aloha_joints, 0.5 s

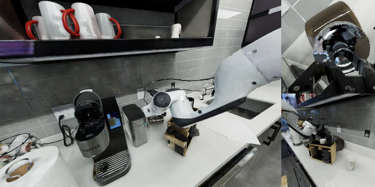R joints 41 17 -15 -109 -66 147 -53, 687 259 173, 72 -25 -65, -59 -71 -38, 42. Camera 147 519 550, 90 -26 -34, -31 -94 -11
[0.713, 0.297, -0.267, -1.906, -1.151, 2.562, -0.927, 0.47]

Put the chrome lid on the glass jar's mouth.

[0.705, 0.311, -0.272, -1.896, -1.148, 2.582, -0.926, 0.02]
